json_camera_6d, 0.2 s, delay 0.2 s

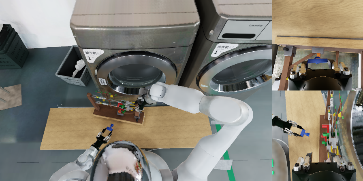R -12 112 1069, -45 36 82, 16 -87 47, 45. L -214 311 1278, 46 -59 67, -89 -29 36, 52. Camera 1491, -2 -47 -88
{"right": {"position": [-0.012, 0.112, 1.069], "rotation": [-0.877, -0.346, -0.334, 0.165, -0.868, 0.468], "gripper": 0.045}, "left": {"position": [-0.214, 0.311, 1.278], "rotation": [0.020, 0.757, 0.653, -0.888, -0.287, 0.359], "gripper": 0.052}}

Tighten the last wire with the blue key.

{"right": {"position": [-0.013, 0.111, 1.069], "rotation": [-0.877, -0.345, -0.335, 0.164, -0.869, 0.467], "gripper": 0.046}, "left": {"position": [-0.243, 0.342, 1.318], "rotation": [-0.101, 0.741, 0.663, -0.879, -0.378, 0.290], "gripper": 0.011}}
